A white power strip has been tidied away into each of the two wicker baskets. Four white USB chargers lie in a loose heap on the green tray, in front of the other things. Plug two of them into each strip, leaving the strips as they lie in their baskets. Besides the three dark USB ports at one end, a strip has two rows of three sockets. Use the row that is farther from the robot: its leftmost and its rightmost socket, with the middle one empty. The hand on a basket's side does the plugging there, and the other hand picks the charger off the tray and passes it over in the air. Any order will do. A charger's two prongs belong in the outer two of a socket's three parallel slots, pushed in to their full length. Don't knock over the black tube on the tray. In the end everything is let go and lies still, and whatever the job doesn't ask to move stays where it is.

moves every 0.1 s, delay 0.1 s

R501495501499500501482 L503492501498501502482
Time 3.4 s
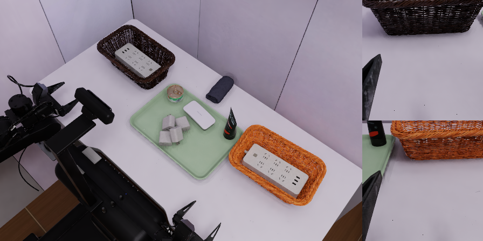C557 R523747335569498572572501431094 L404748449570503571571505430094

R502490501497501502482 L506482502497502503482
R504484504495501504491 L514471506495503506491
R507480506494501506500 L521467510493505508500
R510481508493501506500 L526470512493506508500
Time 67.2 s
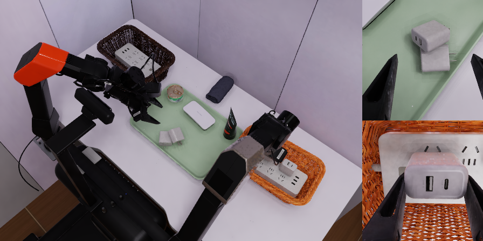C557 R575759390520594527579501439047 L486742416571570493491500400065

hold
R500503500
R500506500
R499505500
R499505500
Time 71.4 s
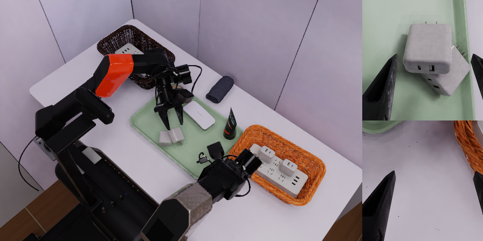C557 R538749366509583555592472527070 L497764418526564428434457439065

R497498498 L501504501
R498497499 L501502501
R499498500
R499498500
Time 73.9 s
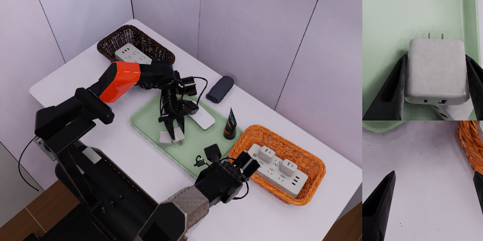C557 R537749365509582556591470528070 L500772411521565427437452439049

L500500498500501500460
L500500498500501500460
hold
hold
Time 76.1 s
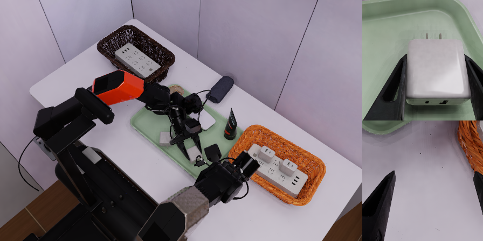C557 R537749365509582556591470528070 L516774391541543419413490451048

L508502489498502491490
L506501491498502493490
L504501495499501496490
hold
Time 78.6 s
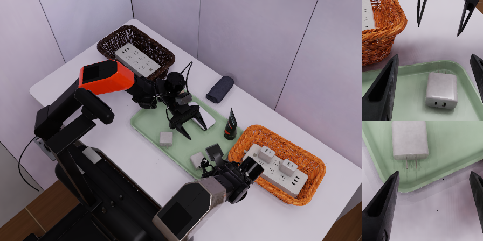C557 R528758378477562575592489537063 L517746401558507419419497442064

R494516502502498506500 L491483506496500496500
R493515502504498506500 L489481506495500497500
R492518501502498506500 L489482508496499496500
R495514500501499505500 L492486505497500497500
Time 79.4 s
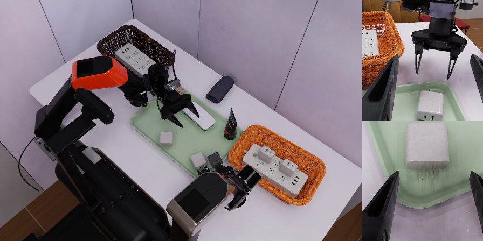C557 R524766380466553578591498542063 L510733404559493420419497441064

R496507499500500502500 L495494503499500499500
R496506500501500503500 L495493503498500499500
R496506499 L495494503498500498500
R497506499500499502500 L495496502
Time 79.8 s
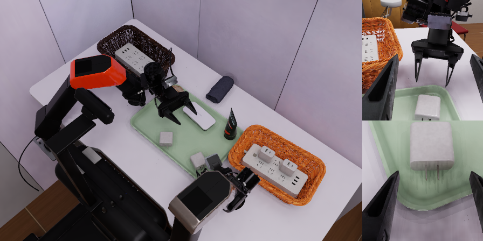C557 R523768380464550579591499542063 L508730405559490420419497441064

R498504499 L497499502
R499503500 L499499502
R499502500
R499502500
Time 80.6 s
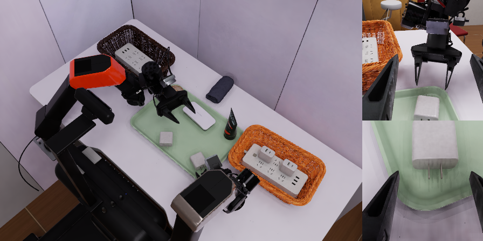C557 R523769380463550578591500542063 L508730405559490420419497441064

hold
R498504506500499500500
R497508512500497500500
R494510513500497500500
R495510513
R494509511
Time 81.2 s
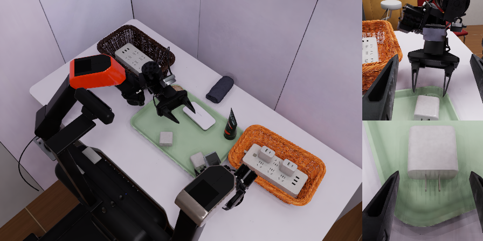C557 R521772385461549578590500544063 L508730405559490420419497441064

R494509510
R494507507
R495505505
R498503503
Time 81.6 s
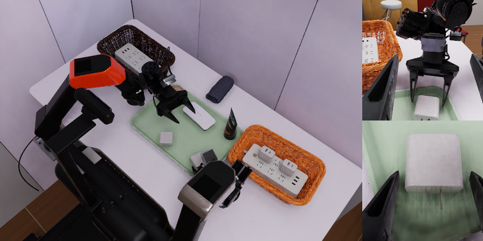C557 R519774388461549578590500545063 L508730405559490420419497441064

hold
R499501500499499500460
R499500500500499500460
R500499501500500500460
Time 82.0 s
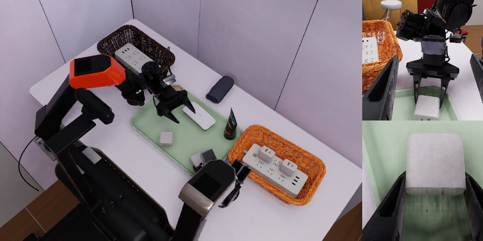C557 R519775388461550577589501545047 L508730405559490420419497441064

R500500500500500500460
R500500500500500500460
R500500500500500500460
R500491501
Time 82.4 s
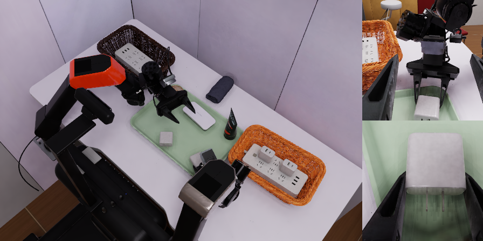C557 R519775388461550577589501545048 L508730405559490420419497441064

R500482501
R501473500 L500500501
R502468501503499498490 L500500502
R501465498504499499490
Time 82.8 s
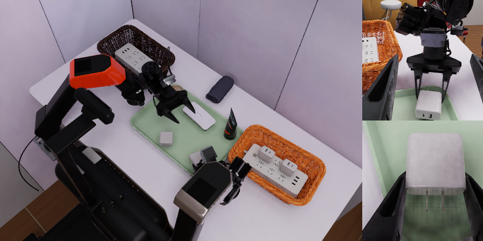C557 R518770387460551576589503545048 L508730406559490420419497441064

R501464495504499500490 L501501501
R500461494506498500490 L501501501
R500458494507498501490
R500461495507498501490
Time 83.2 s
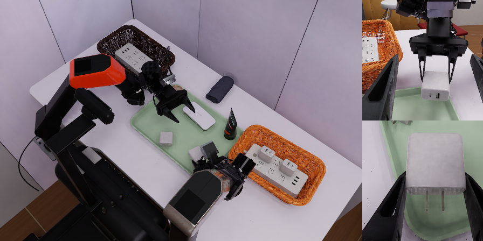C557 R517756385455546576587504549048 L508730406559490420419497441064

R501463505508498502490 L500499501
R502464514509497503490 L500500501
R502467516508496503490 L501500502
R501475513506496503490
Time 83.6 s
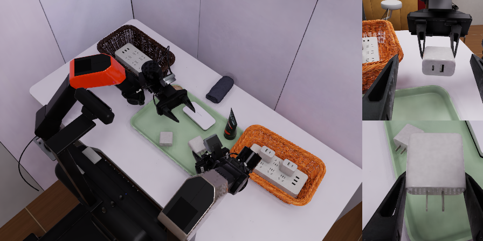C557 R517742388450536579585502553048 L508730406559489420419498441064

R501481512505497503490
R500485511504497503490
R500487510503497502490
R500489508503498502490
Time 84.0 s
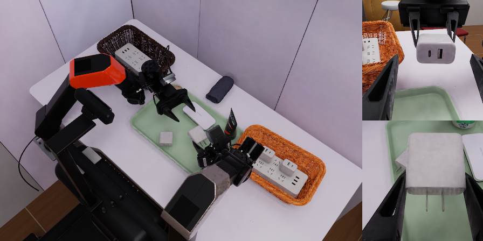C557 R517736392446530578582502556048 L508729407559489420419498441064

R500490507503498501490
R500491506503498501490
R501491506502498501490
R501493505502499501490
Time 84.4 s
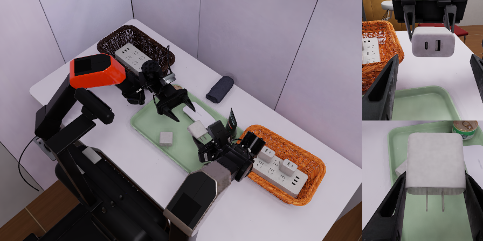C557 R517733395443527578581502558048 L508730407559489420419498441064

R500492505502499501490
R500493504 L500500501500499499500
R500495502
R500498501
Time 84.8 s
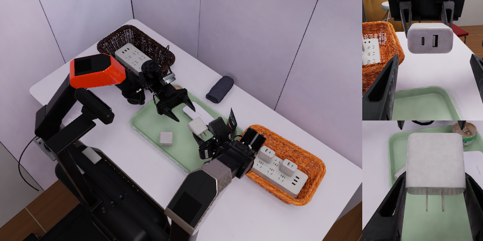C557 R517731396442526578581502559048 L508729407559489420419499441064

hold
hold
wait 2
L505503494499500501500
L511505488498501501500
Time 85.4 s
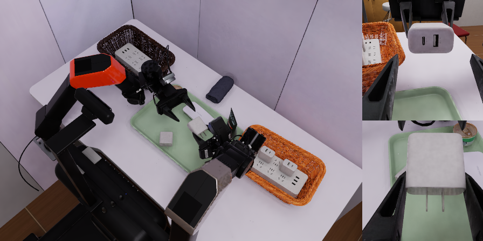C557 R517731396442525578581502559048 L508730407560489421420498440064

L508504489
L507502487
L508499488
L507498487
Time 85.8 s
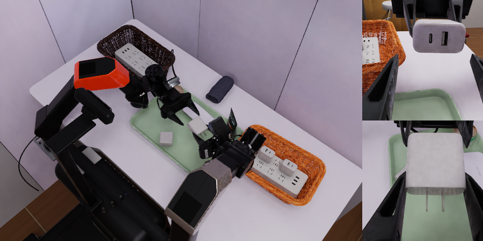C557 R517731396442525578581502559048 L512731403560488421420495440064

L504497491
L504499492
L504498492
L504498490
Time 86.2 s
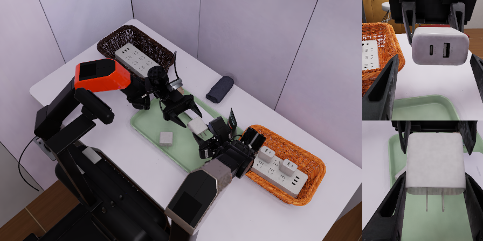C557 R517731396442525578581502559048 L513731401559488420420496441064

L504498491
L505498491
L504499492
L501499494
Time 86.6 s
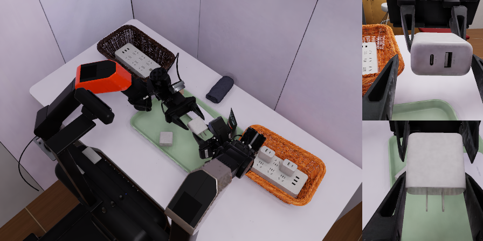C557 R517731396442525578581502559048 L515730399559488420420496441064

L500499497
L500499498500501499460
L500499498500501499460
L501499498500500499460
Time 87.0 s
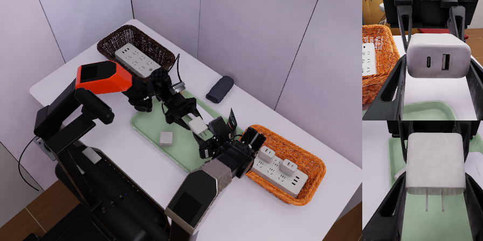C557 R517731396442525578581502559048 L515730398558488420419496442047

L501499499500499500460
L501499499500500500460
L501499499500500500460
hold
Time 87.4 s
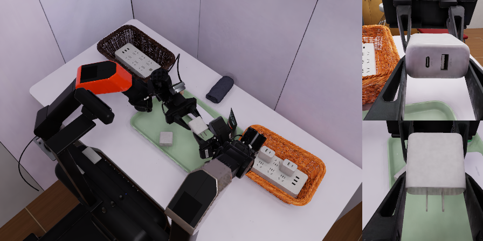C557 R517731396443525578581502559048 L515730398558488420419496442047

hold
hold
hold
R499500500501499500518
R499500500501499500518
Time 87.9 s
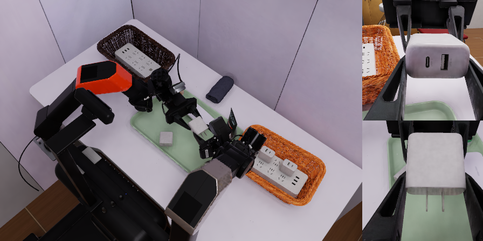C557 R517731396442525578581502559048 L515730398558488420419496442047

R499500499500499500514
R502502500 L498500500
R502501500 L498499501
L498499501
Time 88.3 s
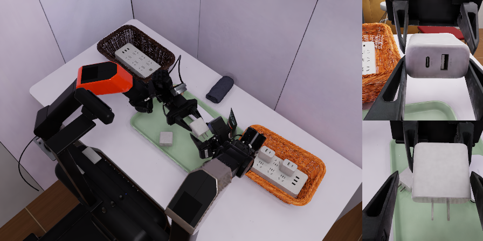C557 R516730396441524577580502560063 L516731398559489420419495441047

hold
R503505497498503498500 L493500512500499500490
R506510495495505496500 L488502523
R508513490494507494500 L494500535499494503490
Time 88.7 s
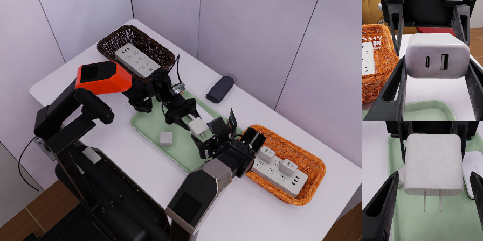C557 R518732396445529578582501558063 L513731400558488419419496442047

R508514487493507493500 L502499540498491505490
R506512487494506494500 L503497534499492505490
R504507491496504496500 L508497533499490506490
R502505494497502497500 L512495535498488507490
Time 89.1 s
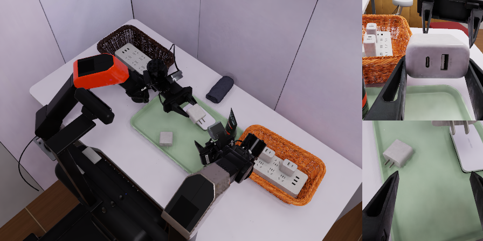C557 R521737392454540579586498551063 L515732414568492427427488433047

R501503495498502498500 L512493533499489506490
R502503495498502499500 L510493535499489506490
R502504494498502498500 L510493537499488507490
R502504495498502498500 L508494534499489506490
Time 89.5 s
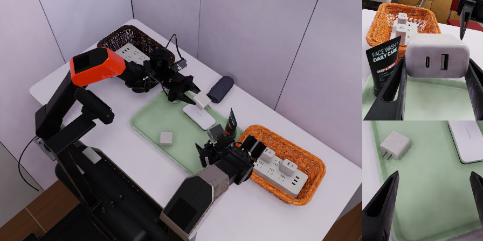C557 R522739391457543579587497549063 L520731427579499439440480423047

R501504494498502498500 L505493534499489506490
R502504494497502498500 L504494536500488508490
R501503495498502499500 L503494533500489507490
R502503495498502499507 L500493533500489506490
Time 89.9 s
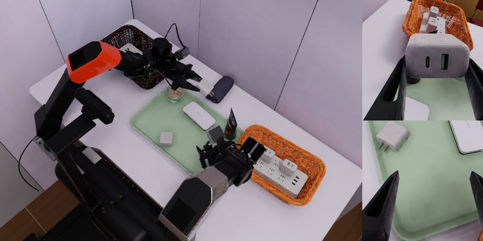C557 R523741389460547579588497547063 L522730440587508452455474415047

R502504494498502498507 L498495536500488507490
R502504494498502498500 L497495532500489506490
R501504494498502498500 L494494533500489506490
R501504494497502498500 L492495535499489508490
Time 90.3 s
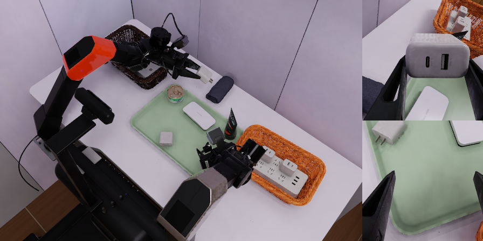C557 R524742388463550578589496545070 L521729453592517465471470409047

R501503494 L492495531500490507490
R501503494498501498500 L489494531501489507490
R502504493497502498500 L486496532500489509490
R501504494 L487495528500491507490
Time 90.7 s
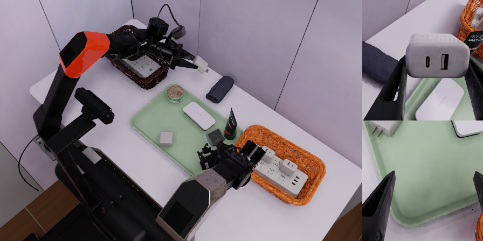C557 R525744386466554577590495543070 L517729465593530478489466406047

R501504494498502499500 L484494529500490506490
R502505493497502498500 L480497530500489509490
R501503494498501498500 L481496526500490508490
R501503494498501498500 L479493525500490507490
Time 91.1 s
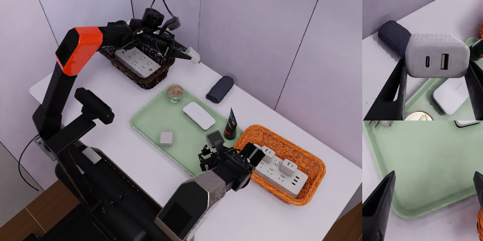C557 R525745384469557576591494542070 L511729474591539490504466406047

R502504493498502498500 L475496525500490509490
R501504494498502499500 L476496523501491508490
R501503494498502498500 L474495522501491507490
R501504493497502498500 L470496520500490509490
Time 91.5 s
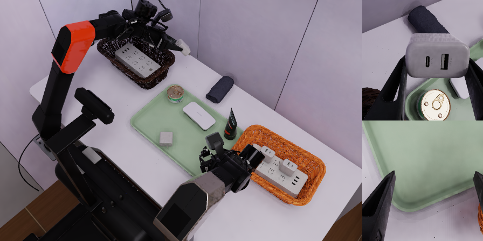C557 R526747383472560575591493540070 L502729483587550501520468407047

R501503494498501498500 L472495519500491508490
R501504493498501499500 L471495517500491508490
R501504493497502499500 L467497517500490510490
R501504493497502498500 L468497515499491509490
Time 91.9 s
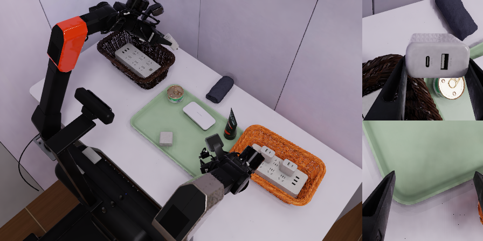C557 R527749380475564573592492539070 L488729491576564512538472412047

R501504493498501498500 L470500516499491509490
R501504492497501498500 L468505517500491512490
R500504493497502499500 L475506514500493510490
R500503494498502499500 L478512515499492510490
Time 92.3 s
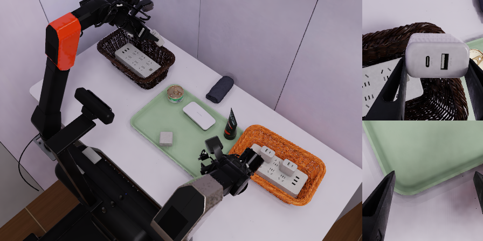C557 R528750378478567571592490537070 L477729496565573520551478417047

R501503493498502498500 L476519518498491512490
R501502494 L481517515498493510490
R500502494498501499500 L481518515498493510490
R501504493497501498500 L477520516498492513490
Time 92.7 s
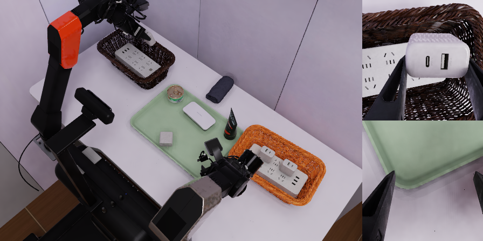C557 R528751377481569570593490536070 L470734501553581525561484422047

R501503494 L480516513499493511490
R500502494498501499500 L482518513499494510490
R500503494 L480521512498494510490
R500503494498501499500 L479520512498494510490
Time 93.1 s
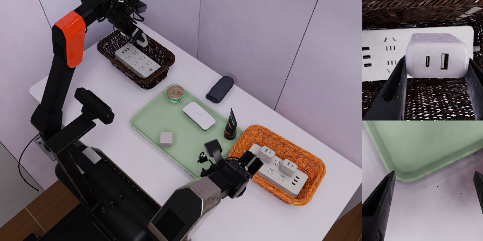C557 R529752375483571568593489535070 L462741506538588528569493428047

R500502495 L486514508498496507490
R499501496 L492514505498499504490
R500502496 L495513506499499502490
R500502496499501500500 L494513505498499503490
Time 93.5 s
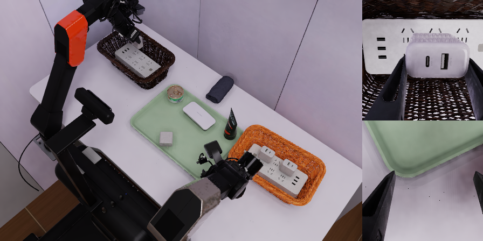C557 R529753374484572567593488535070 L457746509530591528572498431047

R499501497 L495511504498499502490
R499501497499501499500 L496510505
R499502497 L496509504499499502490
R499501497 L496508503
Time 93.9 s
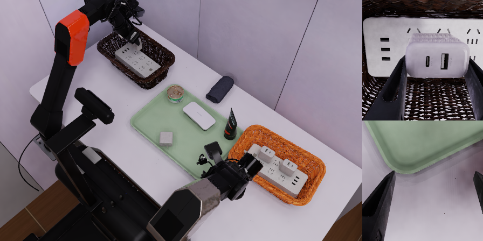C557 R530753373485573566593488534070 L456750511527592527573498431047

R499501497 L497509503
R499500498499500500500 L496508503499499502490
R499500498 L496504502
L498502502
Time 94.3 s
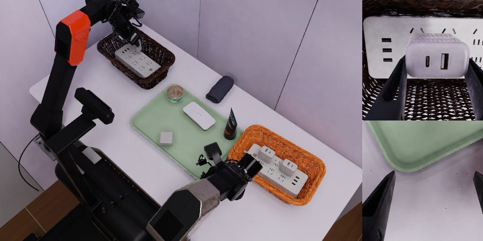C557 R529754372485574566593488534070 L455752511526593526573499432047

L499502501
L498502501
L498501500
L498501501
L498501500
hold
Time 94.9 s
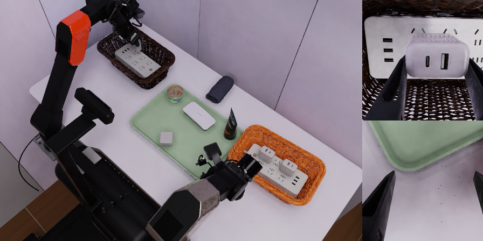C557 R529754372485574566593488534070 L455752512526593526573499432047

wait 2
L497504501
L496507501
L495507502
L497503501501500499490
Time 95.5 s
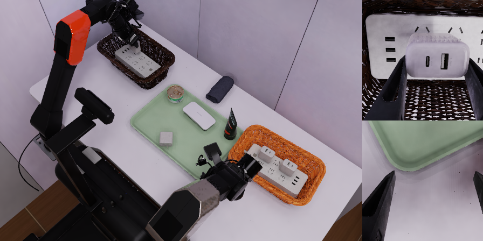C557 R529754372485574566593488534070 L454755512524593526573500432047

L498503501
L499504500
L499505500
L499505500
